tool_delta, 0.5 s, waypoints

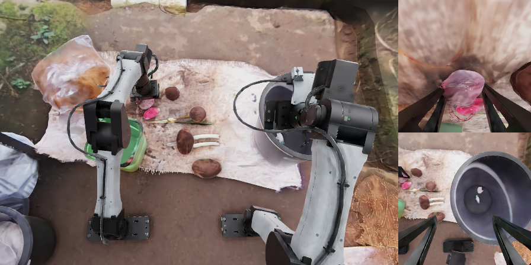R 233 535 251, 1 89 46, 100 -1 0, 98. L -190 835 452, 0 100 -1, 99 0 10, 63. Camera 850, 2 94 35, 100 -2 0

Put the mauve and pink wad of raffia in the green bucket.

L494496421501505508459
